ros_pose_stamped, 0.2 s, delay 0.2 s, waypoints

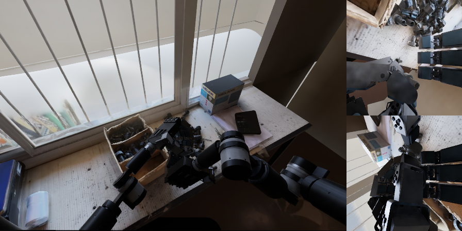R 426 -78 158, 98 -17 -10, -12 -91 39, 12, tips -113 -69 128, -102 -102 121, -64 -102 118, -43 -121 112. L 442 -72 183, -34 -62 -71, 93 -15 -33, 36, tips -114 67 130, -104 107 130, -80 126 130, -57 145 123. Base. Camera 40 1 779, 71 0 -71, 0 -100 0
right_pose: {position: {x: 0.4259, y: -0.0782, z: 0.1578}, orientation: {x: 0.735, y: 0.087, z: 0.645, w: 0.190}}
right_gripper: {position: 0.0119}
right_thumb: {thumb_x: -0.1126, thumb_y: -0.0688, thumb_z: 0.1279}
right_index: {index_x: -0.1018, index_y: -0.1017, index_z: 0.1213}
right_middle: {middle_x: -0.0643, middle_y: -0.1022, middle_z: 0.1177}
right_ring: {ring_x: -0.0428, ring_y: -0.1215, ring_z: 0.1120}
left_pose: {position: {x: 0.4422, y: -0.0717, z: 0.1833}, orientation: {x: 0.663, y: 0.644, z: -0.366, w: 0.110}}
left_gripper: {position: 0.0357}
left_thumb: {thumb_x: -0.1139, thumb_y: 0.0665, thumb_z: 0.1298}
left_index: {index_x: -0.1035, index_y: 0.1065, index_z: 0.1301}
left_middle: {middle_x: -0.0805, middle_y: 0.1263, middle_z: 0.1301}
left_ring: {ring_x: -0.0572, ring_y: 0.1447, ring_z: 0.1231}
base: {forward: 0.0000, left: 0.0000, turn_left: 0.000}

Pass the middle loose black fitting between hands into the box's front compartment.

right_pose: {position: {x: 0.4259, y: -0.0762, z: 0.1598}, orientation: {x: 0.733, y: 0.091, z: 0.648, w: 0.185}}
right_gripper: {position: 0.0113}
right_thumb: {thumb_x: -0.1133, thumb_y: -0.0687, thumb_z: 0.1278}
right_index: {index_x: -0.1020, index_y: -0.1016, index_z: 0.1195}
right_middle: {middle_x: -0.0640, middle_y: -0.1019, middle_z: 0.1178}
right_ring: {ring_x: -0.0428, ring_y: -0.1215, ring_z: 0.1121}
left_pose: {position: {x: 0.4422, y: -0.0737, z: 0.1793}, orientation: {x: 0.665, y: 0.644, z: -0.360, w: 0.112}}
left_gripper: {position: 0.0000}
left_thumb: {thumb_x: -0.1156, thumb_y: 0.0738, thumb_z: 0.1233}
left_index: {index_x: -0.0862, index_y: 0.0828, index_z: 0.1112}
left_middle: {middle_x: -0.0546, middle_y: 0.0881, middle_z: 0.1011}
left_ring: {ring_x: -0.0333, ring_y: 0.1065, ring_z: 0.0951}
base: {forward: -0.0001, left: -0.0001, turn_left: 0.001}
